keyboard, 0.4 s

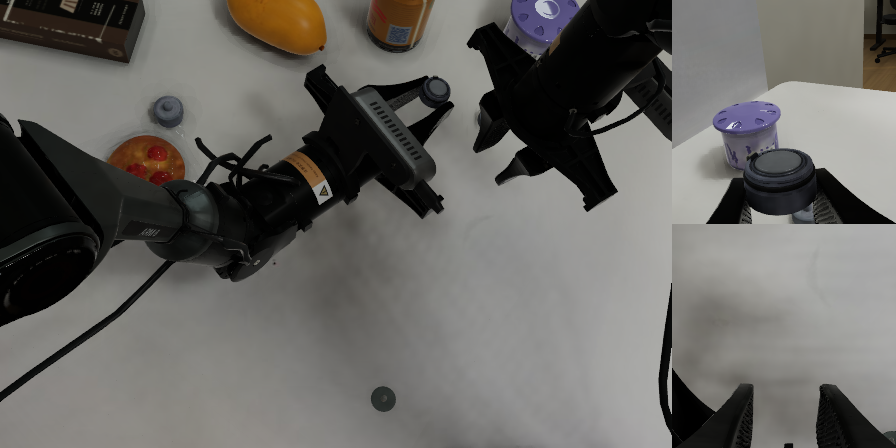R 201 569 308, -14 99 -1, 53 7 -85, 26. L 147 596 376, 76 6 64, 64 4 -77, 26. Camera 708, 10 92 39, 99 -10 0

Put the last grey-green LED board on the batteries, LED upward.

R> d14 f54 s72 i4 q13 l2 x1 L> d1 f1 s1 x22
